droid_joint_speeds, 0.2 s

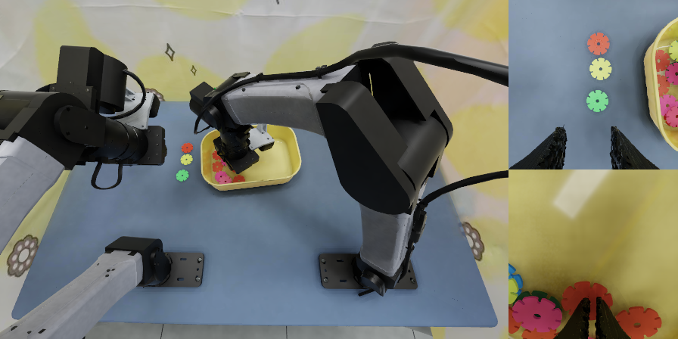R joints 49 117 83 -54 -2 101, 249 62 18, 0 4 -100, -80 -60 -2, 7. L joints -4 56 51 -61 -2 -4, 221 221 146, 41 1 -91, 0 -100 -1, 32. Camera -13 7 538, 44 2 -90, 1 -100 -2

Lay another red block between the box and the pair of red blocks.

[-0.09, -0.06, -0.09, 0.02, 0.00, -0.09, 0.93, 0.00, 0.00, 0.00, 0.00, 0.00, 0.00, 0.66]
